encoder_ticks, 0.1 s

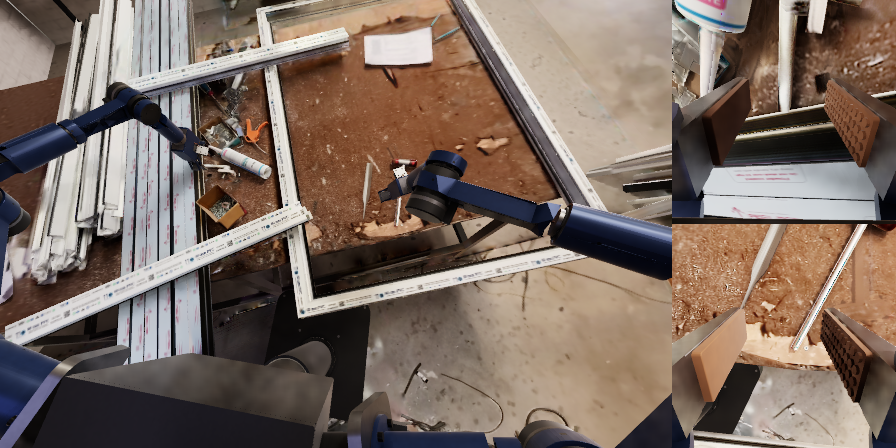R joints 0 34 -109 -98 -60 -133, 504 -244 188, 30 15 -94, 43 -90 -1, 48. L joints 13 48 -51 89 -63 -117, 630 459 73, 20 15 -97, -98 -3 -21, 48. Camera 142 -175 874, 34 12 -93, 14 -99 -7
2051,2439,807,935,1371,538,48,2199,2598,1468,3061,1333,713,48

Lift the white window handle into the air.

2051,2439,807,935,1371,538,49,2199,2598,1468,3061,1333,713,49
